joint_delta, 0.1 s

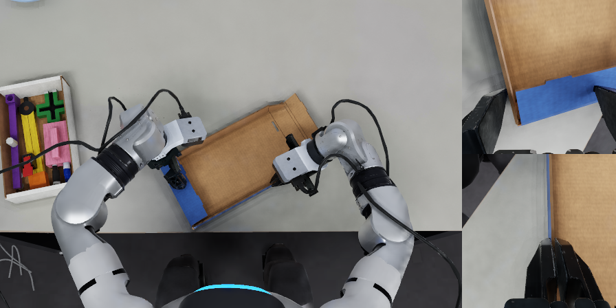R joints -57 -38 63 45 26 -28 85, 273 -75 33, -32 60 -73, 86 51 4, 2. L joints -76 45 -77 20 -30 60 -74, 289 121 42, -21 -25 -95, -87 -39 29, 73. Camera 60 6 938, 28 1 -96, 3 -100 0

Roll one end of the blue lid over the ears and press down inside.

R507500496498504509484498 L494475510470497605563499
